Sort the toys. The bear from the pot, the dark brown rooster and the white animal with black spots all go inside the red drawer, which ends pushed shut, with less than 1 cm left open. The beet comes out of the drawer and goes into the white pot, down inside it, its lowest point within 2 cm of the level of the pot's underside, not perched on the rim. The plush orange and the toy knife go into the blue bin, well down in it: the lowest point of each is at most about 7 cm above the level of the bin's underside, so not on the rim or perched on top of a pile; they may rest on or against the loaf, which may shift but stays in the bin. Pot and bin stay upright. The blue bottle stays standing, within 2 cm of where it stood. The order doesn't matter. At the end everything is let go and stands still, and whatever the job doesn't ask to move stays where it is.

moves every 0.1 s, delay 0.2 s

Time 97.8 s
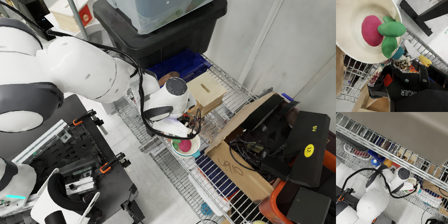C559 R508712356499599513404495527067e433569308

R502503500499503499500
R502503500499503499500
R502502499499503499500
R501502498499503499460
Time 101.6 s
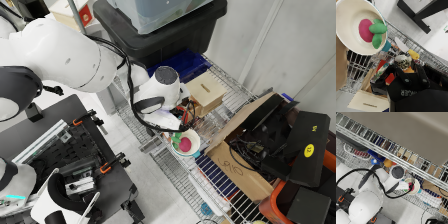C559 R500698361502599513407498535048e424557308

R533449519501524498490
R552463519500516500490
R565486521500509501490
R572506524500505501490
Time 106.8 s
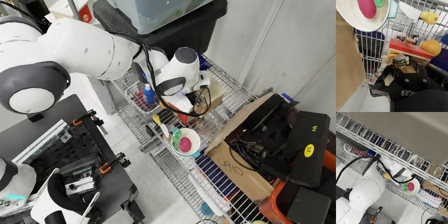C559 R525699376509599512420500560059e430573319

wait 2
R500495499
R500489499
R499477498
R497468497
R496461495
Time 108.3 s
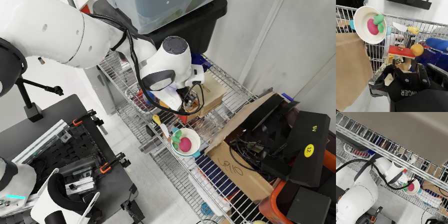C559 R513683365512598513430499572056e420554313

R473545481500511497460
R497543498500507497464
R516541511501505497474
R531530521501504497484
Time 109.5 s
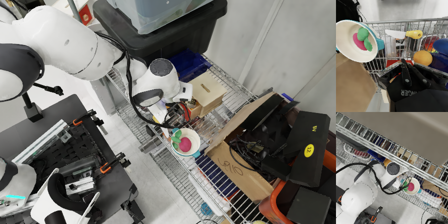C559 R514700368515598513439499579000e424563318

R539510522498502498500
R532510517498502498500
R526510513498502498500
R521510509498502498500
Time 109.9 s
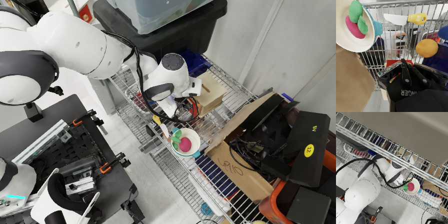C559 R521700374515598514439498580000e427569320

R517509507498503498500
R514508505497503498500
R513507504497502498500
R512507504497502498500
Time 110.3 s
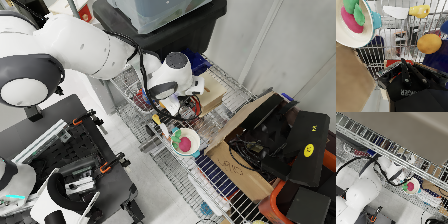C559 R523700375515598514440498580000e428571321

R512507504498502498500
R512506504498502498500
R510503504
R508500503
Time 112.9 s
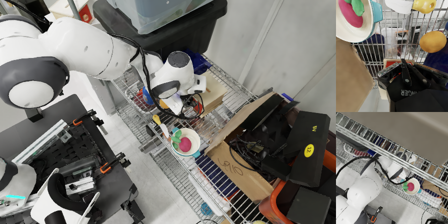C559 R524700377514598516431498573000e430572319

R472486496509459500540
R471489498509457501540
R470491499509457501540
R469492500510457501540
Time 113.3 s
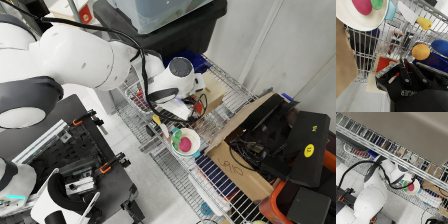C559 R517696376505596529409492540022e432568307

R468493501510458501540
R469499503508464501537
R472505505507471501528
R481508506505481501518
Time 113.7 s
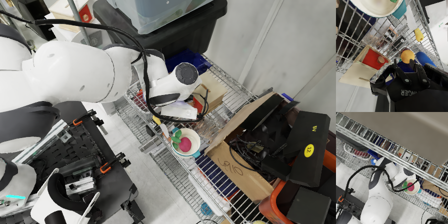C559 R507692376489593536401489498059e434566298

R489509505504489501509
R497508504503495501500
R500507502503497501500
R501507501502498501500
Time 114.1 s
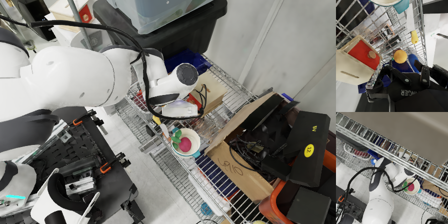C559 R502692377484592536402489483078e434566295

R502506501502498501500
R502506501
R503504502
R504502503
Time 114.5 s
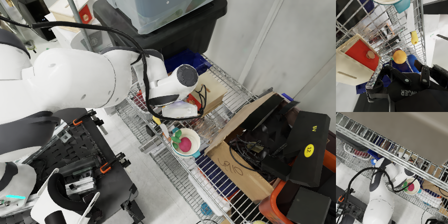C559 R502694377483592536402489481078e435567295

R504500503
R503499503
R501499502
hold
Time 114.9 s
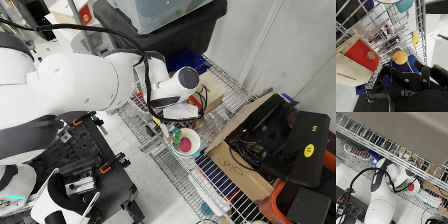C559 R503694377482591537402489481078e436568294

hold
hold
R498508504499498500500
R496515507499495500500
R496524512498494499500
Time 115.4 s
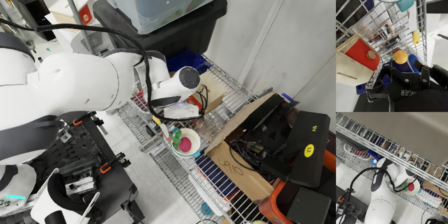C559 R503694378482591538403489481078e436569295

R497530513498494499500
R498530512498495499500
R502523507498496498500
R504519504498498498500
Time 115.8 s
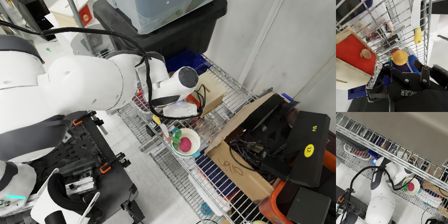C559 R499702383479591536404488475078e438574298

R505516502498499498500
R504514501
R504513501498500498500
R504513501498500497500
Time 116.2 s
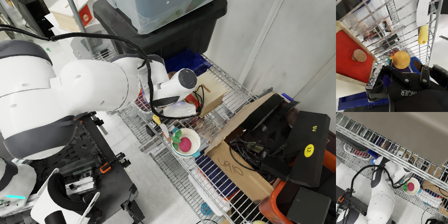C559 R499705384478591536404487473078e439577299

R504513501498500497500
R504512500498500497500
R505511500499500497500
R506509500499501497500
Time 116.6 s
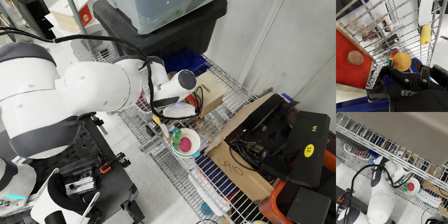C559 R498708385477591535405487473078e439579300

R506508499499501496500
R506506499499501496500
R506505499498500497500
R505504499498500497500
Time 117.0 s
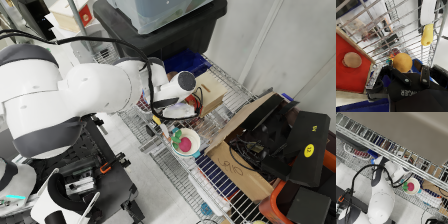C559 R498710385477591536405487473078e440580301

R505504498498500497460
R504503499499500497460
R503502499499501498460
R501501499499501499460
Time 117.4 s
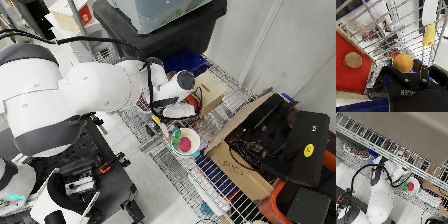C559 R499710385479591535404488473065e440581302

R500501498499501500460
R500500498500501500460
R500500498500501500460
R499500498500501500460
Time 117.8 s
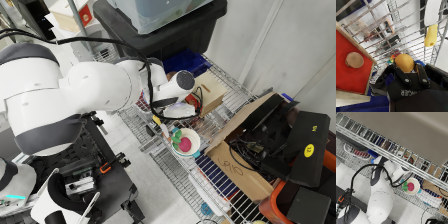C559 R499711386480592534404489473053e439581302

R499500498
R498500499
R498499499
R498499499
R498499499
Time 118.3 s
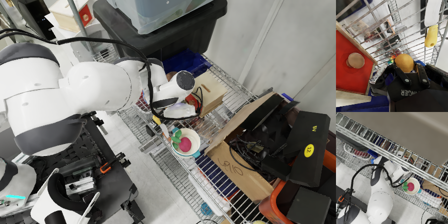C559 R500711385481592534404490474053e439581302

R498499499
R498499499
R498499499
R498499499
R498499499
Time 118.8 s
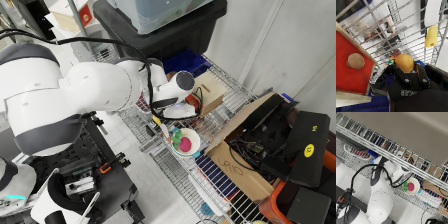C559 R500711385481592534404490474053e439581302

R498499499
R498499500
R498499500
hold
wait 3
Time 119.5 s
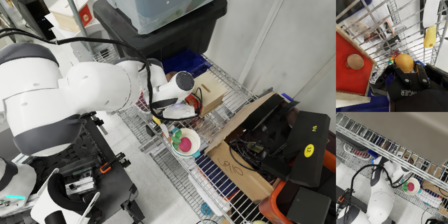C559 R499711385481592534404489474053e439580302

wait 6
R504489498
R507480495
R513463492
R516450489
R519434488
R521423489
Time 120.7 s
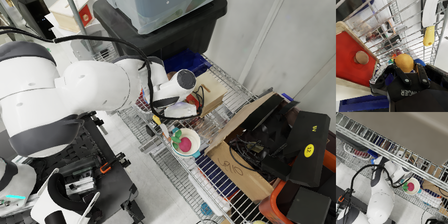C559 R503704384482592535404491474053e438576300

R521415495499498502490
R522411502499497502490
R519412515500494502490
R516414525500490501490
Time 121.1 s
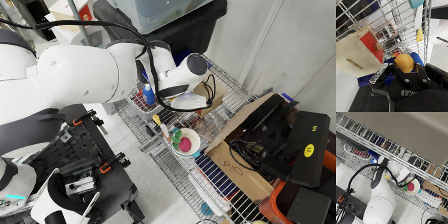C559 R509681380482593533404491472053e435568298

R509432537500488501490
R503450546500487500490
R495481551500486499490
R490507552500485499490
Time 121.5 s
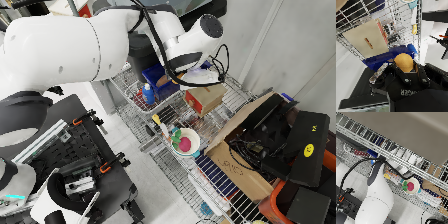C559 R512657388479593531407491463053e432564301

R486539547500483499490
R484562542500482499490
R486574532500483499490
R490578525501486498490
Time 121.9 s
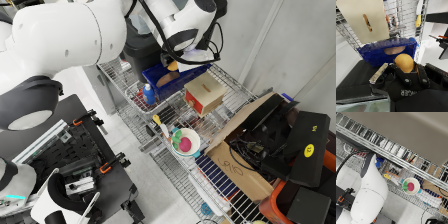C559 R504662402476594526414491450053e432569309

R497565517501490498490
R502550511501494498490
R508531507501496498490
R511520505501497498490
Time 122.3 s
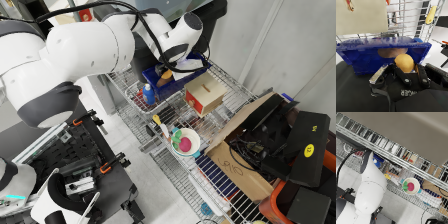C559 R498684407473594523419491442053e434578314

R511517505501498498490
R511519505501498498490
R510522506501498498490
R509525506501498498490
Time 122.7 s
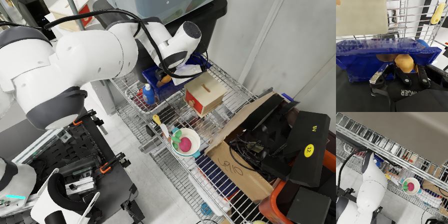C559 R498689407473593523420491441053e435582315

R509524506501498498490
R509522505501498497490
R510517505501497497490
R510514505500497498490
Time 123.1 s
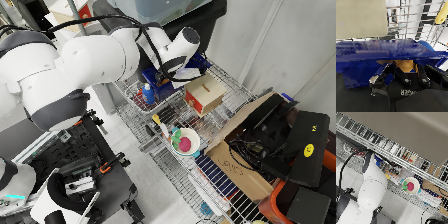C559 R498694408473593523419491442053e436585316

R510509505500498498490
R510507505500498498490
R509505504500498498517
R508505503500498498517
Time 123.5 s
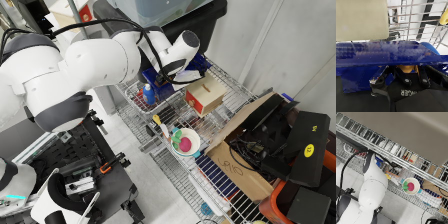C559 R498696408473593524419492441053e436587316

R508505503500498498517
R508505503500498498511
R507504503
R506503503
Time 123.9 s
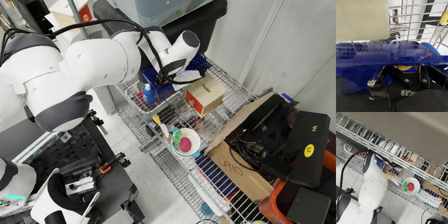C559 R499697408474594523420492441070e436587317

R504501502
R502500501
hold
R499498499
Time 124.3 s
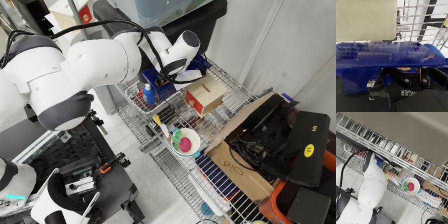C559 R500698409475594523420494440070e436589318

R498498499
R497498499
R497499499
R497499500
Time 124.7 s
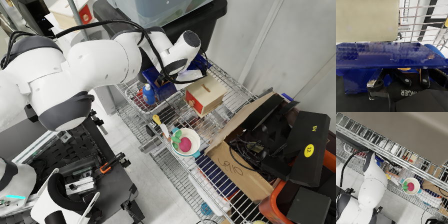C559 R501698409475594523420494440070e436590319

R498499500
R498499500
R498499500
R498499500
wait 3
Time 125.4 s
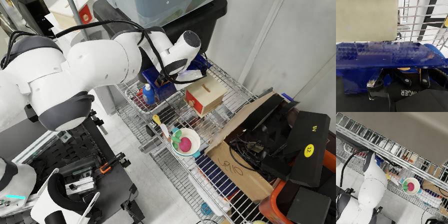C559 R500698409474594523420493440070e436589318

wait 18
R501494501
R501488501
R502476501
R501467500
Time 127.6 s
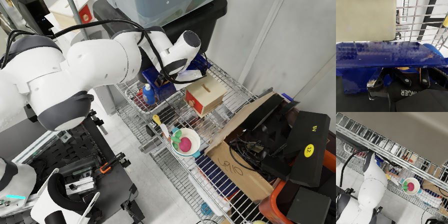C559 R500697409474594523420493440070e436588318

R500460499
R499456498
R509457491
R520460485
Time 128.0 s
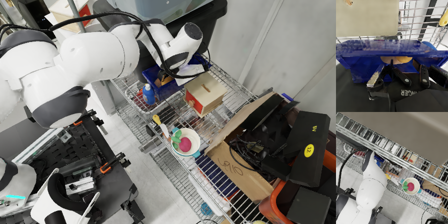C559 R502687409476594524420495440070e435584317

R521464472
R519466463
R498470450498500500500
R477472440495500497500
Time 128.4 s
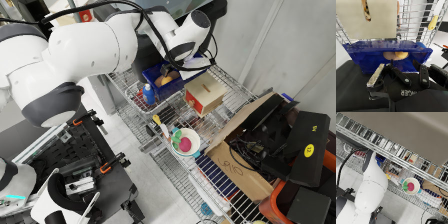C559 R508675403476594523420494440070e434576314

R454485435487502489472
R440497433479503482472
R430525434471505476475
R419556433465506475486
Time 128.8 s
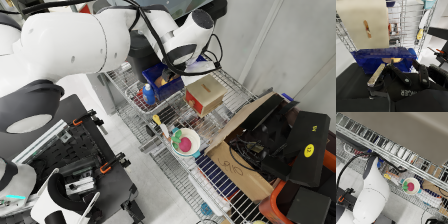C559 R508666388486597520418500443057e428563307

R421582442467505479500
R437589455474505481500
R469565474486503486500
R493542488494502490500
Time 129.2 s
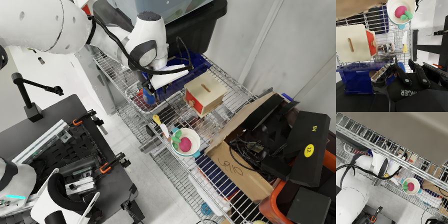C559 R487684370509599486415500447043e416549311

R508520499498501493500
R513508505500500495500
R512503510500500495500
R509502512500499496500
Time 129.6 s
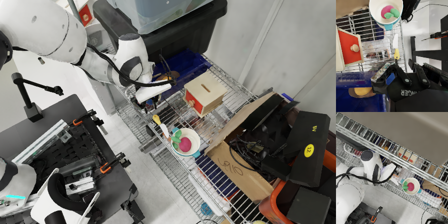C559 R483694364514597480414502449043e415550315

R508502513500499496500
R508502513500499496500
R508502512500500497500
R507503509
